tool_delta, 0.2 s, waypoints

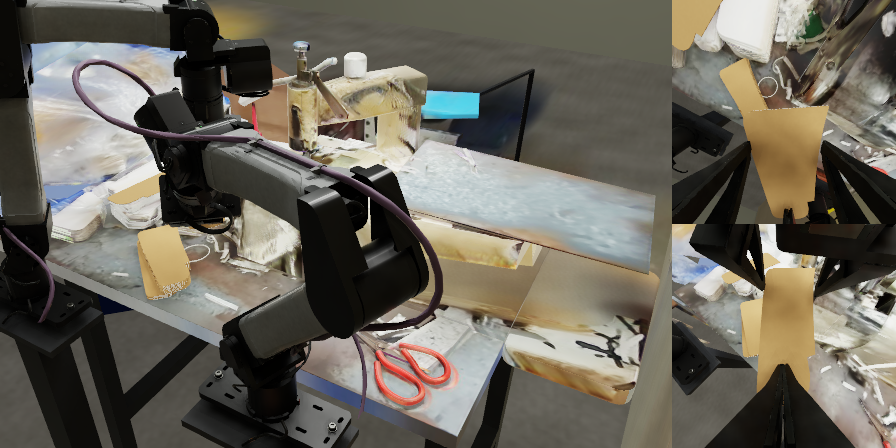R -189 490 785, -12 70 70, 98 -1 17, 0. L -199 490 896, -4 99 12, 100 3 7, 69. Camera 677, 0 55 84, 100 0 0

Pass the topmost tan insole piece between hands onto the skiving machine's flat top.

R497501500500498499542 L499499500499500500495
